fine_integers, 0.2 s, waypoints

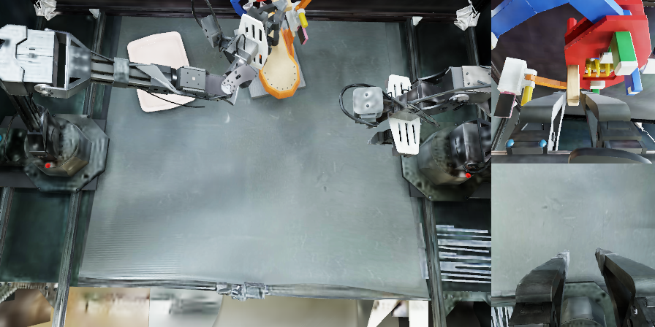R 1 -237 199, 0 32 -95, 100 0 0, 27. L 241 -48 274, 87 -48 -1, 4 5 100, 14. Camera -284 22 937, 28 0 -96, 2 -100 1
97,-23662,19863,-20422,-20523,-3317,2723,24122,-4773,27446,13806,8782,7733,1389

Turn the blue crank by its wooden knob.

95,-23667,19866,-20416,-20524,-3320,2750,24528,-5150,26720,14154,8244,8106,0
